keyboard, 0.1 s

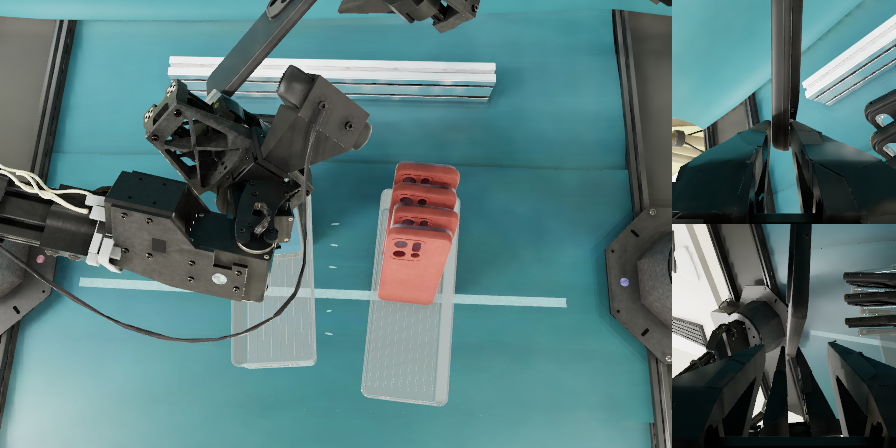R -6 425 337, -66 73 17, 69 68 -27, 34. L -118 512 269, -24 47 85, 66 72 -21, 9. Camera 790, -2 96 28, 100 2 0

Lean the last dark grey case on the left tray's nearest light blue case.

R> a2 f4 w3 k1 e1 x1 L> x9
